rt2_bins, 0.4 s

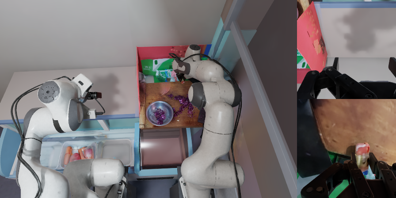R 719 -241 37, 1 8 -100, -34 94 7, 28. L 345 314 405, 48 0 -88, -3 100 -2, 87. Camera -102 -1 1136, 51 2 -86, 0 -100 -2

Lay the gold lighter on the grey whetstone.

0 145 119 124 132 130 102 255 128 128 128 128 128 128 1
